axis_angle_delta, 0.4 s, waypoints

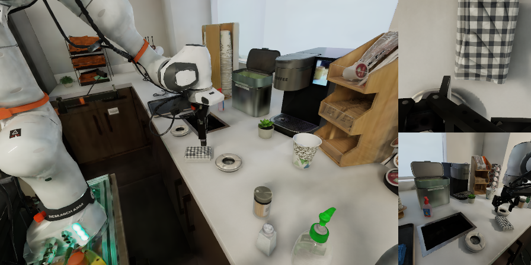R 471 48 79, -1 -1 -100, 49 87 -1, 88. Camera 202 -547 484, 34 80 -49, 90 -43 -9

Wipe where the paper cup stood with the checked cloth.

position: -2.2 0.6 0.1; rotation: 0.16 -0.11 -0.98 2.7
